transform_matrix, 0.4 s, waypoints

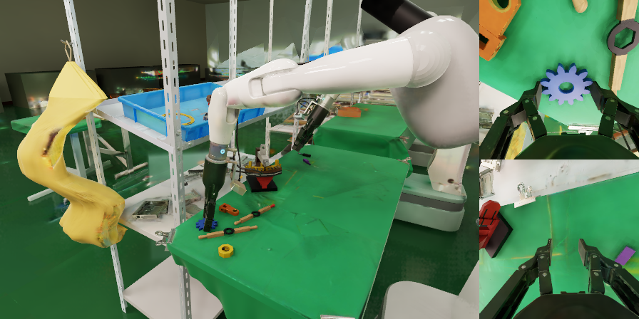R 444 -332 95, 39 36 -85, -10 -90 -43, 40. L 514 335 7, 14 11 -98, -63 77 -1, 72. Camera 2 988 551, 47 -81 -35, -86 -51 0
right matrix: 0.917 -0.102 0.386 0.444 -0.251 -0.899 0.358 -0.332 0.310 -0.425 -0.850 0.095; gripper: 0.040
left matrix: -0.762 -0.633 0.138 0.514 -0.624 0.774 0.106 0.335 -0.174 -0.005 -0.985 0.007; gripper: 0.072

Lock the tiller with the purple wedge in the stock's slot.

right matrix: 0.890 -0.428 0.158 0.429 -0.448 -0.885 0.129 -0.390 0.085 -0.185 -0.979 0.087
left matrix: -0.762 -0.633 0.138 0.514 -0.624 0.774 0.105 0.334 -0.174 -0.006 -0.985 0.007; gripper: 0.060
